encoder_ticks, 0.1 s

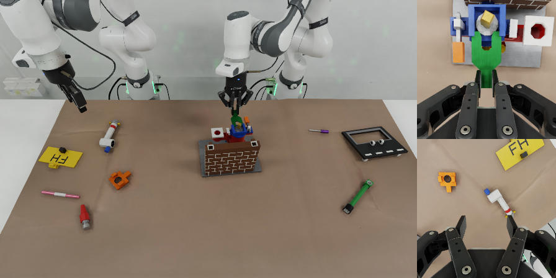R joints -3 -14 -4 -116 -1 102 39, 481 -463 296, 0 -1 -100, -70 -72 1, 66. L joints -37 -13 -13 -137 17 135 -66, 388 69 169, 31 4 -95, 15 -99 1, 18. Camera 1058 -40 876, -60 1 -80, 0 100 1
2008,1884,2005,726,2038,3207,2490,66,1626,1897,1899,493,2236,3579,1302,18

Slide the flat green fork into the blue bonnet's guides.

2008,1884,2004,726,2038,3207,2490,66,1635,1929,1906,526,2231,3580,1311,0
